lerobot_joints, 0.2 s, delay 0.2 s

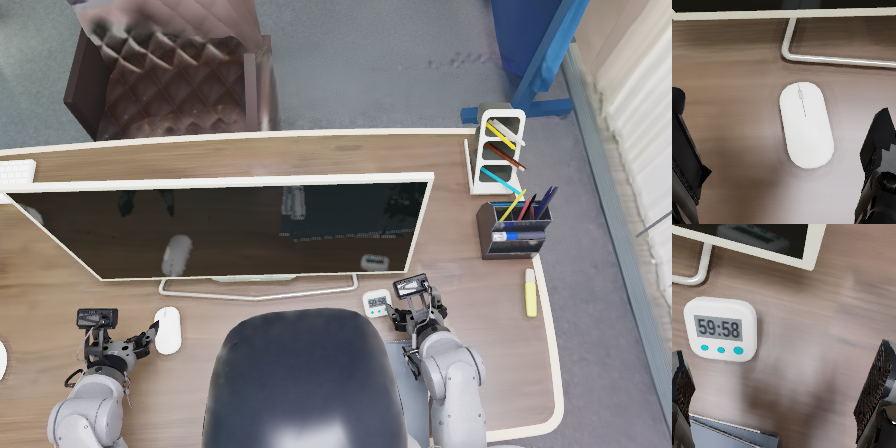R joints -107 -90 93 -126 -88 -15 49, 384 -207 112, 76 17 -63, 23 -97 1, 102. L joints 113 -86 -120 -127 67 -23 -46, 351 390 168, 82 -1 -57, -3 -100 -2, 96. Camera 74 -37 1248, 41 -1 -91, -6 -100 -1
{"right_j1.pos": -107.2, "right_j2.pos": -90.0, "right_j3.pos": 92.6, "right_j4.pos": -125.6, "right_j5.pos": -87.8, "right_j6.pos": -14.8, "right_j7.pos": 48.6, "right_grip.pos": 84, "left_j1.pos": 112.6, "left_j2.pos": -85.8, "left_j3.pos": -120.0, "left_j4.pos": -127.4, "left_j5.pos": 66.8, "left_j6.pos": -23.2, "left_j7.pos": -45.7, "left_grip.pos": 79}

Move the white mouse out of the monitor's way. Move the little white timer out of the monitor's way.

{"right_j1.pos": -108.0, "right_j2.pos": -92.9, "right_j3.pos": 85.7, "right_j4.pos": -123.0, "right_j5.pos": -94.5, "right_j6.pos": -10.6, "right_j7.pos": 46.4, "right_grip.pos": 84, "left_j1.pos": 113.9, "left_j2.pos": -91.8, "left_j3.pos": -113.2, "left_j4.pos": -122.0, "left_j5.pos": 77.5, "left_j6.pos": -17.8, "left_j7.pos": -36.5, "left_grip.pos": 72}
